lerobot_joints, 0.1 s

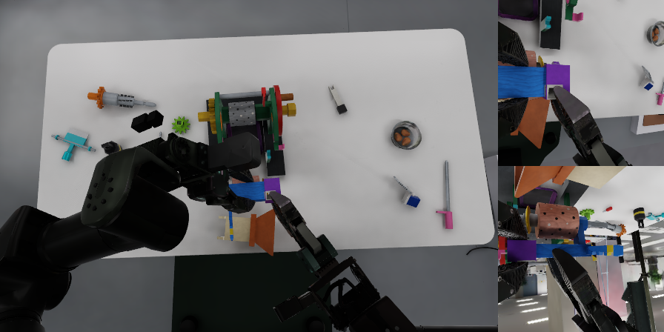R joints -30 -62 101 -143 47 55 -20, 335 -55 178, 82 54 -17, 20 1 98, 26. L joints -48 31 -54 -127 -3 85 -78, 346 -5 180, -14 -52 -85, -98 -4 18, 38. Camera 284 -8 867, 17 1 -99, -3 -100 -1
{"right_j1.pos": -29.9, "right_j2.pos": -62.5, "right_j3.pos": 101.0, "right_j4.pos": -142.7, "right_j5.pos": 46.7, "right_j6.pos": 55.1, "right_j7.pos": -20.4, "right_grip.pos": 27, "left_j1.pos": -48.2, "left_j2.pos": 30.9, "left_j3.pos": -53.5, "left_j4.pos": -126.8, "left_j5.pos": -3.2, "left_j6.pos": 84.6, "left_j7.pos": -78.1, "left_grip.pos": 40}

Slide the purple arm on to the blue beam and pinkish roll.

{"right_j1.pos": -29.9, "right_j2.pos": -61.6, "right_j3.pos": 101.2, "right_j4.pos": -142.6, "right_j5.pos": 47.2, "right_j6.pos": 55.6, "right_j7.pos": -19.8, "right_grip.pos": 13, "left_j1.pos": -48.2, "left_j2.pos": 30.9, "left_j3.pos": -53.5, "left_j4.pos": -126.8, "left_j5.pos": -3.2, "left_j6.pos": 84.6, "left_j7.pos": -78.1, "left_grip.pos": 26}
